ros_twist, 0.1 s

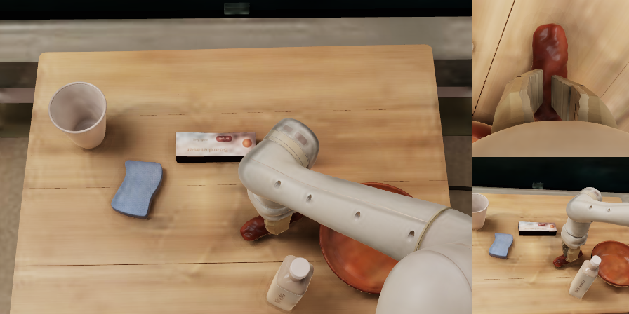R 579 -76 25, 0 0 -100, 88 47 0, 41. Camera 145 -1 1326, 39 -1 -92, -2 -100 0

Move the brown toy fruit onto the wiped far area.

twist: {linear: {x: -0.001, y: -0.002, z: 0.116}, angular: {x: 0.00, y: 0.00, z: 0.00}}
gripper: {position: 0.000}
